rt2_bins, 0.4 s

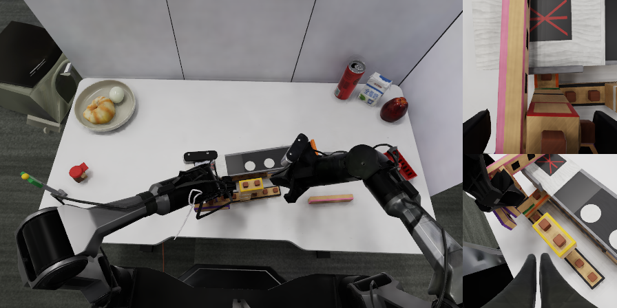R 235 -91 217, 11 66 -75, 85 -45 -27, 0. L 230 80 127, 25 5 -97, 15 -99 -1, 76. Camera 2 0 859, 42 3 -91, 4 -100 -1

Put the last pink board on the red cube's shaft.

0 124 121 109 106 135 137 217 126 128 133 128 128 128 57
